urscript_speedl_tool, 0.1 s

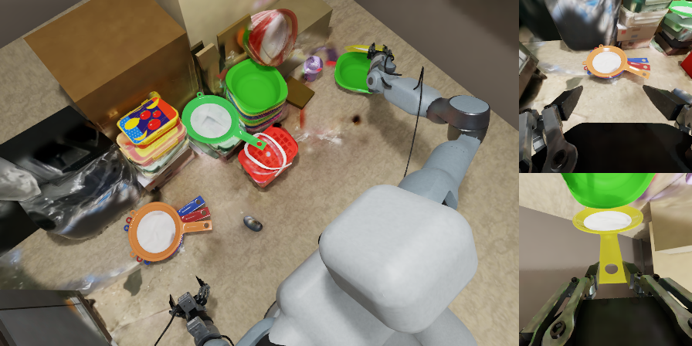R 488 1140 957, 20 44 88, -97 0 23, 38. L -260 1221 25, -48 58 66, 81 0 59, 101. Camera 1449, 0 94 33, 100 0 0

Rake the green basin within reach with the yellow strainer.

speedl(in_tool([0.075, -0.034, -0.182, 0.25, 0.29, 0.14]), a=5) # right
rq_move(255) # right
speedl(in_tool([0.000, 0.000, 0.000, 0.00, 0.00, 0.00]), a=5) # left
rq_move(0) # left
